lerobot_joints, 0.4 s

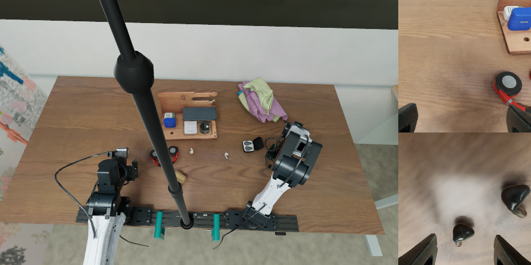R joints -26 108 63 -55 -3 10, 248 -372 28, -13 11 -99, -62 -79 -1, 45. L joints 0 10 18 -42 0 0, 193 253 145, 83 1 -56, 1 -100 0, 71. Camera -152 -36 1001, 49 0 -87, 3 -100 1
{"right_j1.pos": -26.4, "right_j2.pos": 107.8, "right_j3.pos": 62.7, "right_j4.pos": -54.5, "right_j5.pos": -2.6, "right_j6.pos": 10.0, "right_grip.pos": 49, "left_j1.pos": -0.1, "left_j2.pos": 9.8, "left_j3.pos": 17.6, "left_j4.pos": -42.3, "left_j5.pos": 0.3, "left_j6.pos": 0.0, "left_grip.pos": 79}

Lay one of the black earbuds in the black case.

{"right_j1.pos": -25.9, "right_j2.pos": 109.2, "right_j3.pos": 61.3, "right_j4.pos": -51.9, "right_j5.pos": -2.4, "right_j6.pos": 9.0, "right_grip.pos": 47, "left_j1.pos": -0.1, "left_j2.pos": 9.8, "left_j3.pos": 17.6, "left_j4.pos": -42.3, "left_j5.pos": 0.3, "left_j6.pos": 0.0, "left_grip.pos": 80}
